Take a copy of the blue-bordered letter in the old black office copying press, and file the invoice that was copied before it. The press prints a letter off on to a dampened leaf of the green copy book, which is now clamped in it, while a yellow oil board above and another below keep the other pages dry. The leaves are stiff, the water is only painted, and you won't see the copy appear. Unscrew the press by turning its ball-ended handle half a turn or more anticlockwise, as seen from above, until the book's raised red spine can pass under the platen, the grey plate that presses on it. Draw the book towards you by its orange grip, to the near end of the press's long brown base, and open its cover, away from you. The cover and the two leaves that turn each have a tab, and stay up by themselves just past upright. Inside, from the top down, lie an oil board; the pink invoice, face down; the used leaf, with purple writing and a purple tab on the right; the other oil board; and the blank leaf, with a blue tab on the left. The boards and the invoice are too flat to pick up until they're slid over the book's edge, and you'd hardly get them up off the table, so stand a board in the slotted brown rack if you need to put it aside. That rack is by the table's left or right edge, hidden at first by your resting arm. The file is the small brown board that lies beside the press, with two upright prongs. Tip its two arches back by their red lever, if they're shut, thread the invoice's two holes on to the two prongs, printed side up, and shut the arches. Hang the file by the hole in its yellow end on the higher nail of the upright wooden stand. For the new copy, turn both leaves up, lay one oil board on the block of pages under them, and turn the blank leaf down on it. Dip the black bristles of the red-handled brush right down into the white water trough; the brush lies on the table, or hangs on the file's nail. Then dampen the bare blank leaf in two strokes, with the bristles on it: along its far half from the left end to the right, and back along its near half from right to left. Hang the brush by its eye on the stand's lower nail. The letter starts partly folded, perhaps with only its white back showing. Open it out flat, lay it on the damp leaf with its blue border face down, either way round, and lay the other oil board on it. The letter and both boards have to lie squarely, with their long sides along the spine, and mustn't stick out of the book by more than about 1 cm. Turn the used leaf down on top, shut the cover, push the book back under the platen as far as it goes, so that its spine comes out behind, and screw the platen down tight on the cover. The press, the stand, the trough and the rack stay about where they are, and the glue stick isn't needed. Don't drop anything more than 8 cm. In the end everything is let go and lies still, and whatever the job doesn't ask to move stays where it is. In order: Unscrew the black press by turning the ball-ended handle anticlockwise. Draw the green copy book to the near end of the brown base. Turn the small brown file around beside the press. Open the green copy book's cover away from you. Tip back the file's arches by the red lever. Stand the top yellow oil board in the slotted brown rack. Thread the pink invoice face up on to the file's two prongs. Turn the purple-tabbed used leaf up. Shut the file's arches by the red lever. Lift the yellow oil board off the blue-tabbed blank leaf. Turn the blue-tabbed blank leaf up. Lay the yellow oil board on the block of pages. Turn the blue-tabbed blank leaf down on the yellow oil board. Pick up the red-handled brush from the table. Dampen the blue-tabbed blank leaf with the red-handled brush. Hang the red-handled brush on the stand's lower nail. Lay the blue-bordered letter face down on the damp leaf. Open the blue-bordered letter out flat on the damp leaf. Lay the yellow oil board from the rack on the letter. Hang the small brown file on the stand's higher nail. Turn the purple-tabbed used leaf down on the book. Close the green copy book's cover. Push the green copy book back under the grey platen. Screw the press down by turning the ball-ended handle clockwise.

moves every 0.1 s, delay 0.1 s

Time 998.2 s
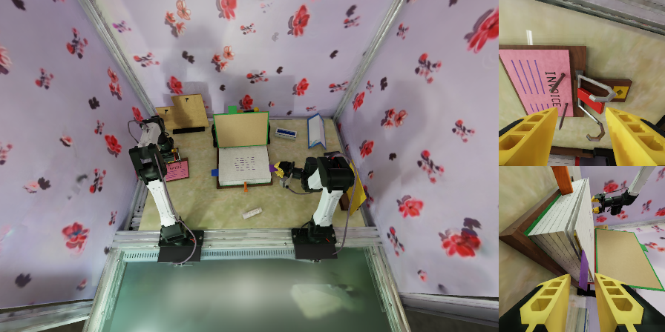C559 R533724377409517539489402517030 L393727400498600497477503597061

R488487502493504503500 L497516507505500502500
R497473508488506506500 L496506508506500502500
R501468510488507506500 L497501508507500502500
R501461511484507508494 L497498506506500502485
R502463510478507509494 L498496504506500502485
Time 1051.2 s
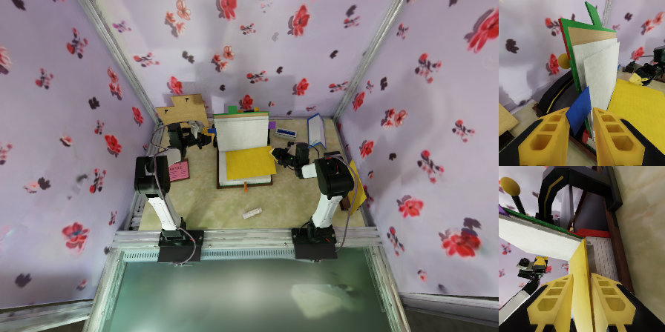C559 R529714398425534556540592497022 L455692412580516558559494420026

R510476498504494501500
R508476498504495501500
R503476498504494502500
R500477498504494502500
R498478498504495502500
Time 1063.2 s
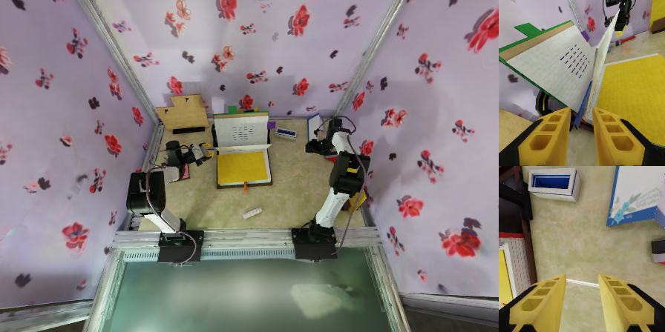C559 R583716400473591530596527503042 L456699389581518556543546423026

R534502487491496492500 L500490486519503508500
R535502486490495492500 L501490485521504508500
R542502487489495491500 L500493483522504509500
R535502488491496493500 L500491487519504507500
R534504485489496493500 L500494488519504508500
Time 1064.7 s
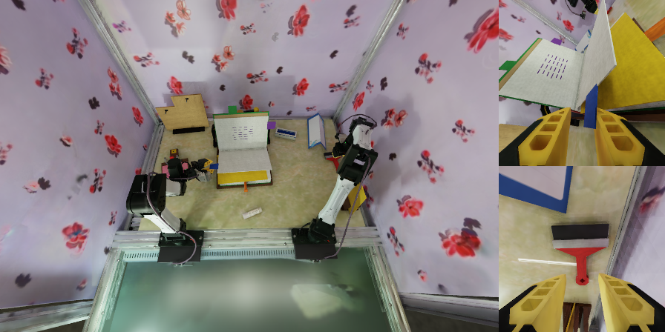C559 R624725397501600504599498516042 L456712375582518555517583447026

R499498491496500501500 L500521487526507514500
R499498491496500501500 L501518491529507515500
R499498492496501501500 L501515494531507515500
R499498491496501501500 L501505497526506511500
R499498491496501501500 L501495499520504507500
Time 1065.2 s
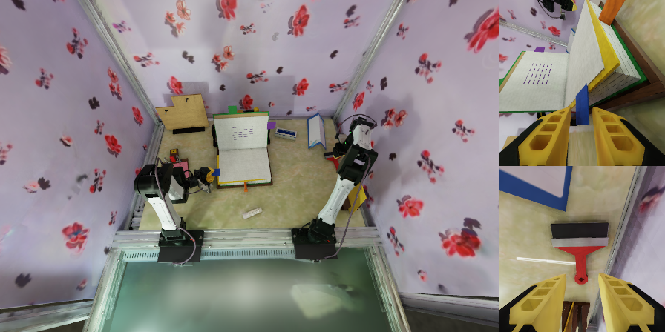C559 R624725397502600503598498517042 L456726370582521553499594465026

R499498491496501501500 L491483504516503504500
R498498492496501501500 L484482506511502502500
R498498492496501502500 L481483506509502501500
R498498492496501502500 L484484504507503500500
R498499492496501502500 L487487500505505500500
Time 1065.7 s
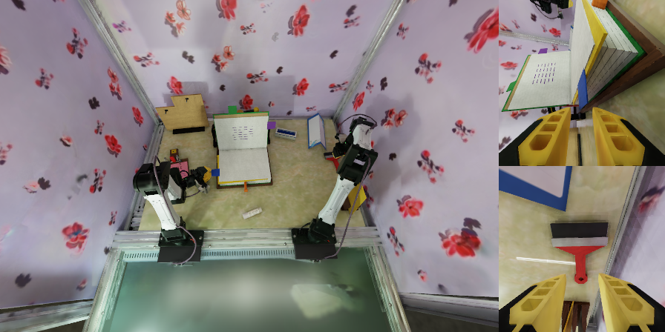C559 R624725397502600503598497517042 L450724373581517557494597478026

R498500491496501502500 L489490498503505500500
R498501491496501502500 L491491498503504500500
R498501491496501502500 L493491497503504500500
R498501491496501502500 L496492497502504499500
R498501491496502502500 L498491499503503499500
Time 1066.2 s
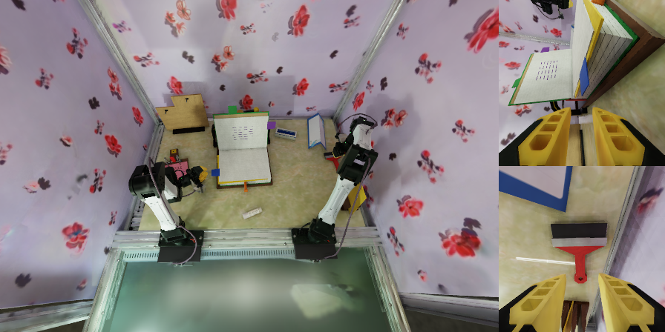C559 R624724397502600503598497518042 L446723372581517556494598479026

R498501491496502502500 L501493499502503499500
R498501492496502502500 L503495497501502499500
R498501493497502501500 L503498496499502499500
R499501493497502501500 L504498496
R499501493497502501500 L503498496
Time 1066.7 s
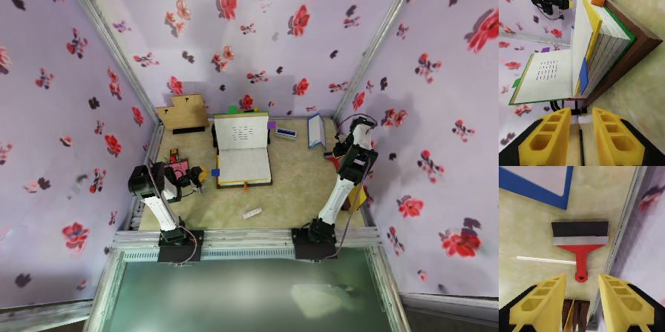C559 R624724397502600502598498518042 L445723372581517555494598479026

R499501493497502501500 L503498496
R499501493497502501500 L502498496
R499501493497502501500 L503498496
R499501494497501501500 L502498496
R499500495 L502498496
R500500497 L502498496
R501500498 L503498496
L503498496
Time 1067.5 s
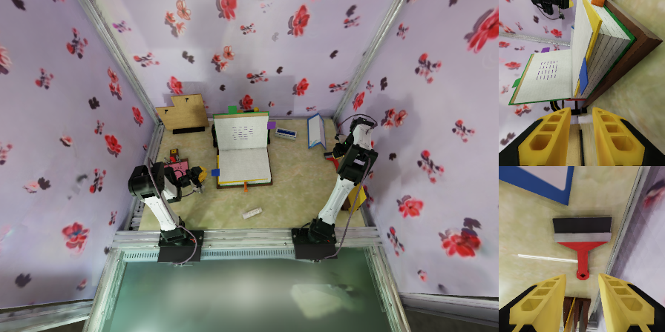C559 R623724395501600500598499518042 L445723372581517555494598479026

L503498496
L502497496
L502497496
L502497496
L503497497
L502497497
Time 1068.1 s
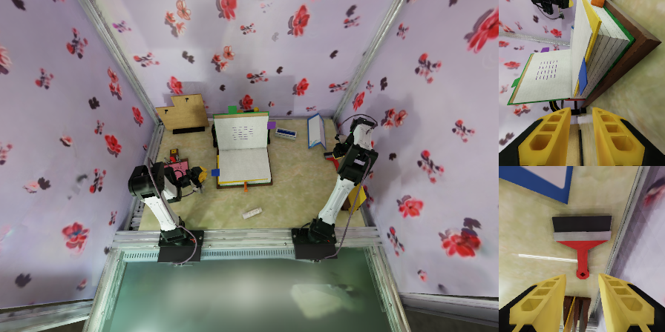C559 R624724395501600500598499518042 L445724372582517555494597478026

L502497497
L502497497
L502497497
L502497497
L502497497
L502496497
L501496497
L502497497
L502497497
L502497497
R501507501502500499500 L500497497494497499500
R501514502504500498500 L499497496487492499500
R501525500503500499500 L497499497481487499500
R502528501503500499500 L495503498477484499500
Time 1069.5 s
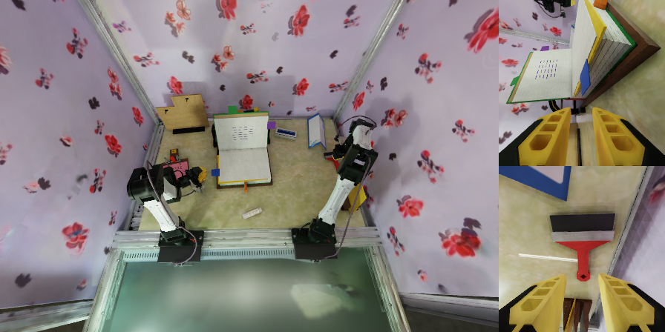C559 R623726394501600499599500517042 L445723371581519556495597475026

R504524506504500498500 L494511497473482499500
R504526506504500498500 L492515495471481499500
R502529504503500498500 L491516493470480500500
R502532502 L491516491470479500500
R502524503503500499500 L492516489470479500500
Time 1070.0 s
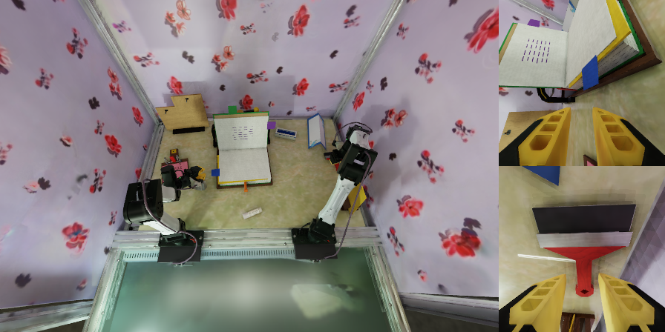C559 R623737392500600498599500517042 L444721370568535564502587451026

R503514505503500499500 L492515488471479500500
R502509505503500499460 L493513488471479501500
R502509504503500499460 L493510488472479501500
R501508503503500499481 L495505488473479501500
R500508503503499500481 L495503487474479502500
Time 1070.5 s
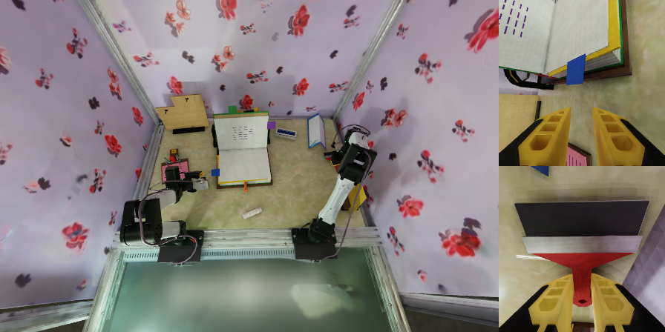C559 R624740393501600498599499516020 L443725364555556562514567427026

R497494505503498499481 L497502487477481502500
R494479508504497499490 L497501488479482502500
R491466510505496499490 L497500488481483502500
R493465510505496499490 L496498493487487501500
R481470504503489500490 L499495492486486502500
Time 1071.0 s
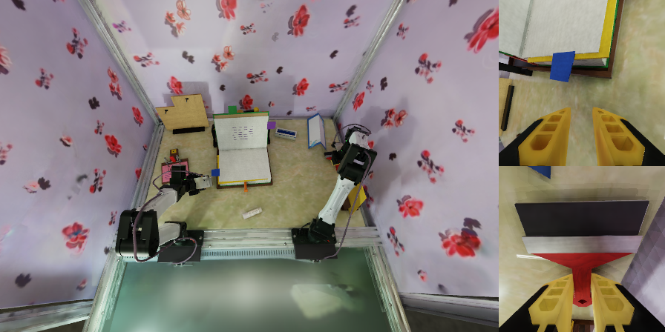C559 R624738393501600498599499516020 L445726358543573553526546415026

R467478498501482501490 L502493490484484502500
R460480503503475500490 L507490489481482503500
R460480510507472498490 L507490487480480504500
R463479513508471498490 L506492487478479505500
R465480514509471498490 L507496487477478506500
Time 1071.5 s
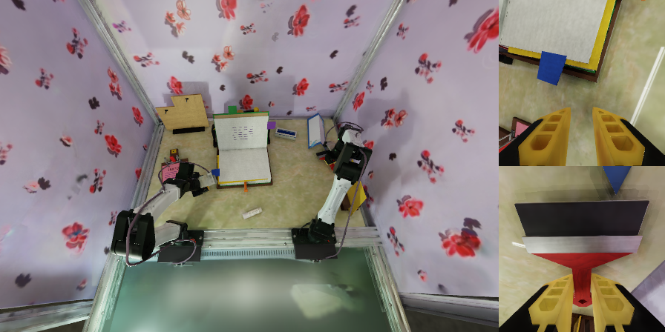C559 R613737392500600495593502536020 L449724353535584541537528411026

R466480514509471498490 L508501490476477507500
R465481513509470498490 L510503492476477507500
R465481513509470498490 L512507499478476508500
R465481513509470499490 L515509504479476509500
R465482512509470499490 L509507504486482507500
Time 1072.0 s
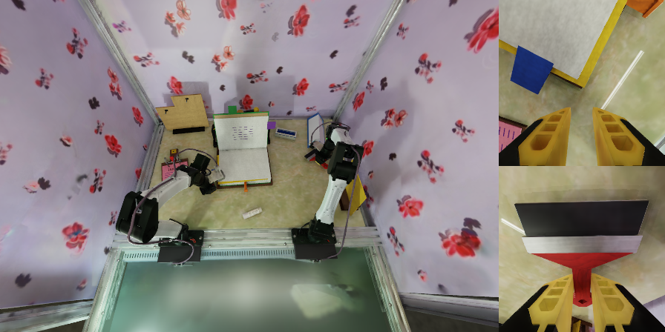C559 R599736393500600496576503565020 L456725351523595521555505416026

R465482511509471499490 L501502502492487505500
R464483511509471499490 L495499499497492504500
R464482511509470499490 L496497501499495504500
R469492510507474500490 L497497503500497503500
R476500507506479500490 L497497504500497503500
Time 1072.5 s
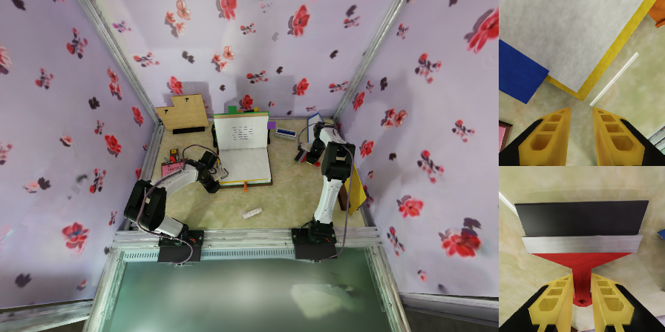C559 R586736394501600497551503586020 L458727351518597514564499423026

R483505505505485501490 L498496504500498503500
R489505504505489501490 L498496504500498503500
R492506505505492501490 L498496504501498503500
R493508506505494501490 L498497504501498503500
R493510505504495500490 L498497504501499503500
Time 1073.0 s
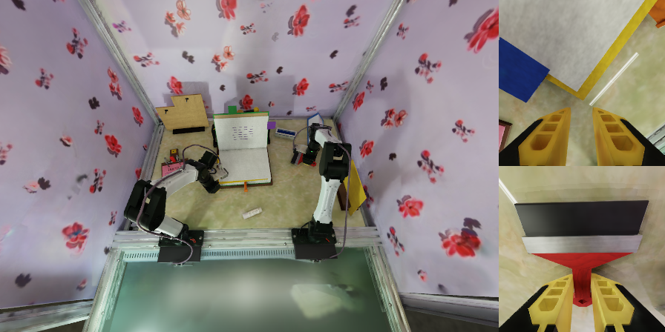C559 R582739394501600498539502592020 L458727351517598513565499424026

R494509504504496500490 L498497504501499503500
R493508503503496501490 L498497504
R493506503503496501490 L498497504
R496504503502496501490 L498497504
R498502503502497501490 L498497504
R500500503502498501490 L499497504
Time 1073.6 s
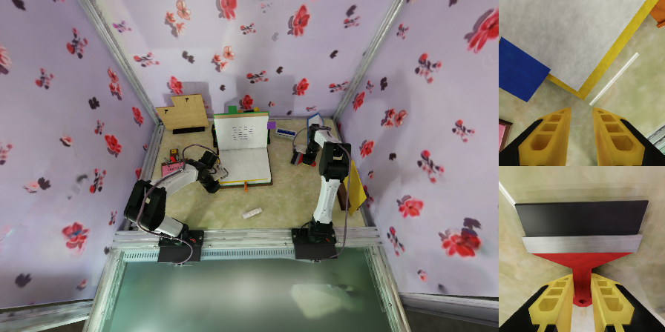C559 R582740395501600499539500592020 L458726351517598514565500424026

R501498503 L500499502
R500497503502497501490
R499497503502497501490
R499497503502498501490
R500497503
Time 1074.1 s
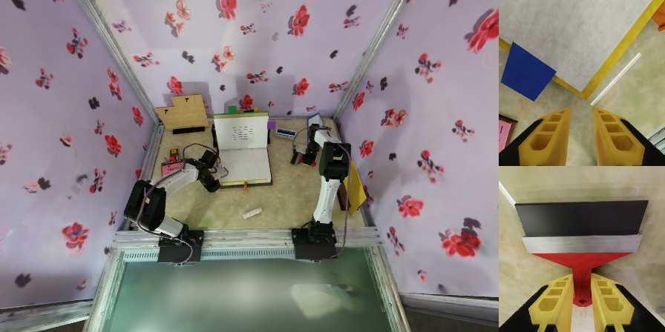C559 R582740395501600499539500592020 L458725352516598515565501424026

R500497503502498501490
R500497503
R500497503502498501490
R499497503
R499497503502497501490
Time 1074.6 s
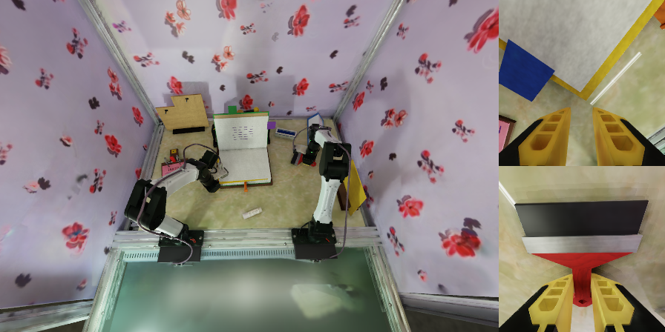C559 R583740395501600499539500592020 L458726351515598514565501424026

R498497503502498501490
R498497503
R498497503
R498497503
R498497503
R498497503
R498498503
R499498503
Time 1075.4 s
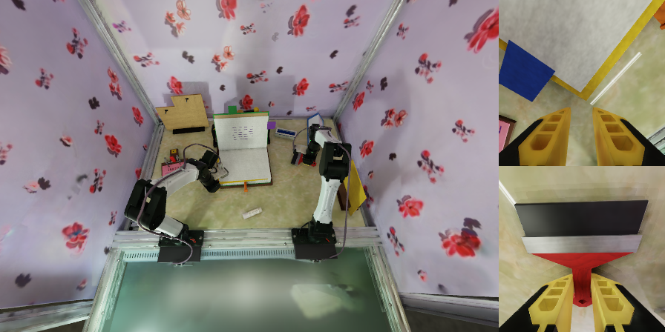C559 R583740395501600499538500593020 L458726351515598514565501424026

R499498503
R499498503
R499498503
R499498503
R499498503
R499498503
R499498503
R499498503
R499498503
R499498503501500500523 L508501507501492499500
R499498503501500500523 L516502513503483498500
R499493502501508500524 L516502516503485498500
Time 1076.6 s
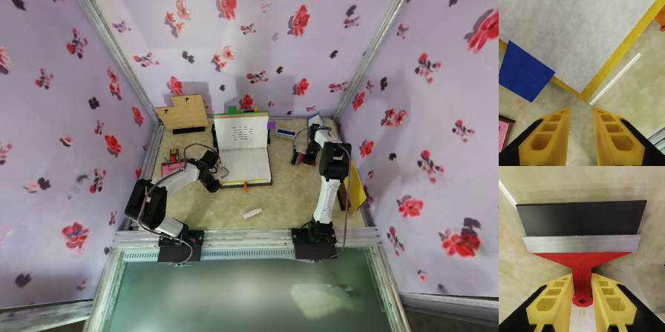C559 R583740395501600499537500593032 L459726352514598514567501426026

R500488500501516500507 L513500517504489497500
R501484499500523500509 L509498519505493497500
R502480498500528500506 L509497518505496498500
R502478496499530501500 L509498516504498499500
R502479491498531501500 L509499515503499499500
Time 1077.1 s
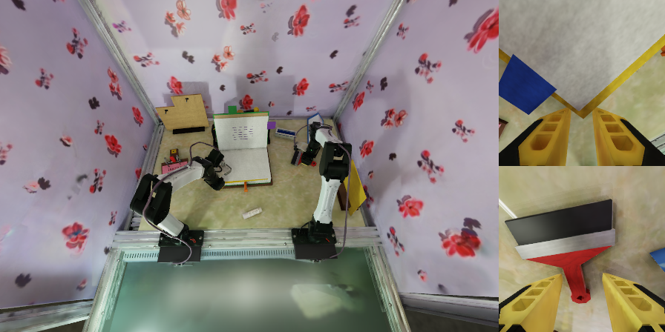C559 R583738398502600502553497585052 L462727355513598515575500434026

R501480489498532501500 L508500513
R501480489498532501500 L506500511501499500500
R501480490498532501500 L505500508
R501481490498532501500 L504499507
R501481491498532501500 L504498506503500498500
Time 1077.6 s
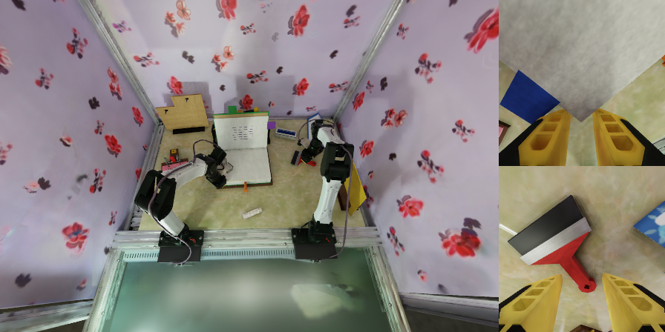C559 R584734398502600502579497561052 L464727357511598514576501434026

R501481491498532501500 L505498506503500498500
R501481491498531500500 L495496494502501498500
R501482491498530500500 L486494482500502497500
R501484491498524500500 L485494480500502497500
R501486491498525500500 L484486478501503497500
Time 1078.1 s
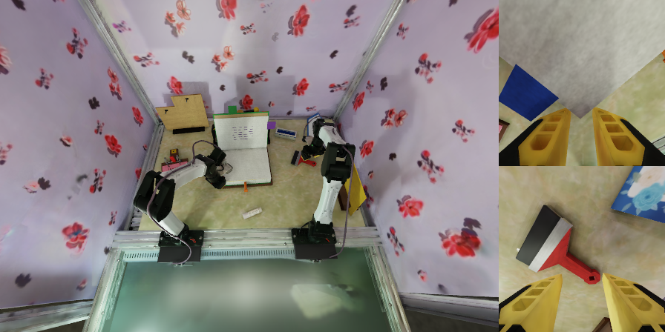C559 R585731398502600501595498531052 L463727355511598514575501434026

R502487491498527500500 L485480478500502496500
R502487491498527500500 L487472481500502496500
R502487492499525500500 L490468484500502496500
R501487492499522500500 L494469489500502497500
R500488493499518500500 L497472494501502496500
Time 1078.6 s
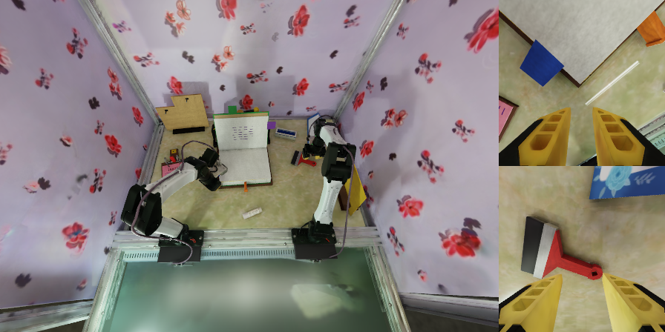C559 R586731398502600500600498505052 L459718350513598517575501434026

R501488492499520500500 L499480497501502496500
R501489492499524500500 L498488496501502497500
R502489491498528500500 L498497496499500499500
R502489491498530500500 L499501497499499501500
R502490490498531500500
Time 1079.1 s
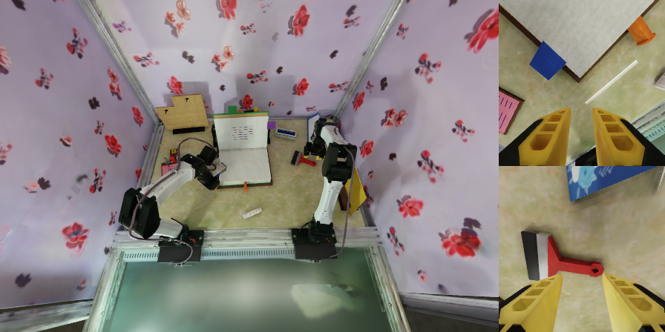C559 R586730399501600500598499480052 L458714349513598516575501433026

R502490490498532500500
R502490490498532500500
R503490490498532500500
R502490489498532500500
R502491489498532500500
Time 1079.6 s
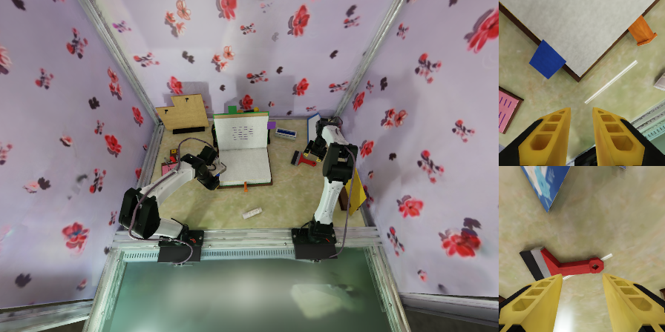C559 R588730399501600500585499448052 L458714349513598516575501434026

R502491489498532499500
R502492488497532500500
R502493487497532500500
R503493487497533500500
R503493487497533500500
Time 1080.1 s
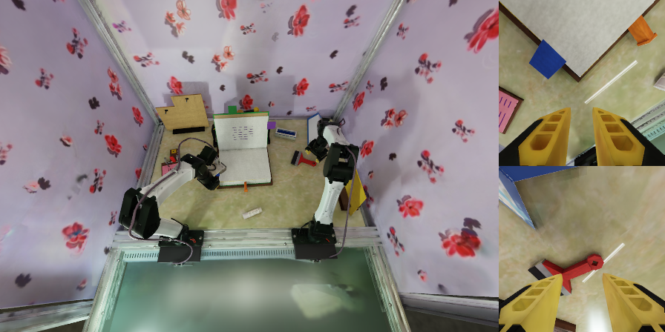C559 R590729400500600501562500421052 L458714349513598516575501434026

R502494486496532500500
R502495486496532500500
R502495486496532500500
R502495485496532499500
R502495485496532499500
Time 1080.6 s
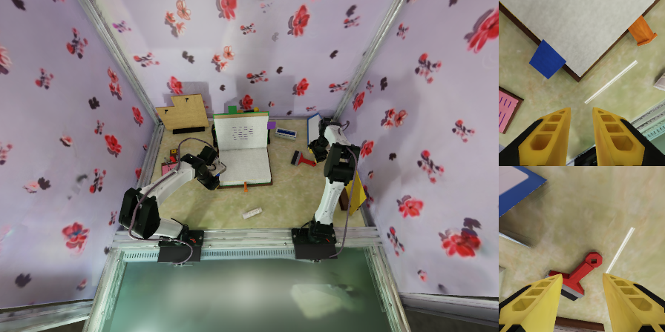C559 R592728400500600501530501405052 L458714349513598516575501434026

R502495485496532500500
R503495484496532500500
R503495484496533500500
R502496484496532500500
R501496485496532500500
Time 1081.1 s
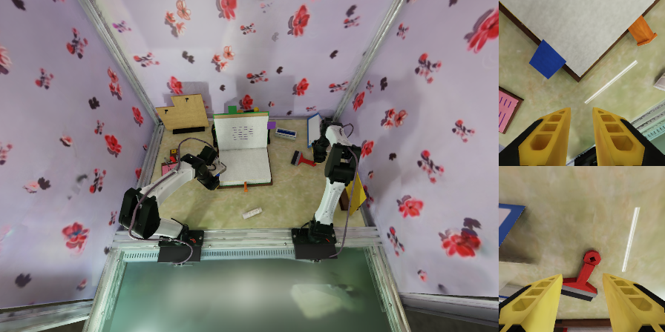C559 R594728399499600501495501400052 L458714349513598516575501434026

R501496485496532500500
R501496485496524499500
R501497485496516499500
R500497486496509499500
R500497486496506499500
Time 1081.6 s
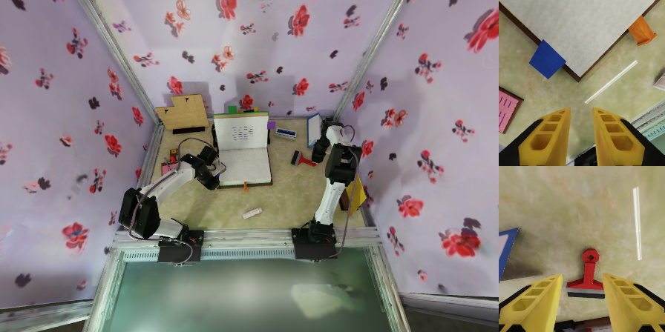C559 R595727398499600501469501405052 L458714349513598516575501434026

R500497486496505499500
R500497486496504499500
R500497486496503499500
R500497486496503499500
R500497486496503499500
